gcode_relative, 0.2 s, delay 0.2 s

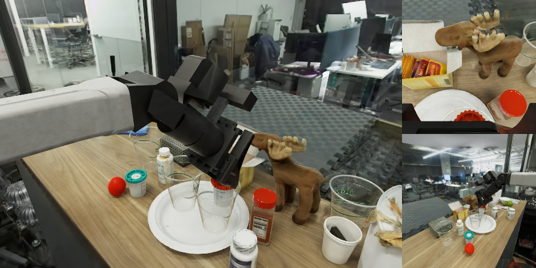R 631 -79 122, 73 -10 -68, -13 -99 0, 49. Camera 301 -334 426, 65 62 -45, 69 -72 0

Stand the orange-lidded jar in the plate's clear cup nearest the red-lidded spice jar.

G91 G1 X-3.4 Y0.0 Z-11.0 A0.1 B1.4 C0.0 S44.1
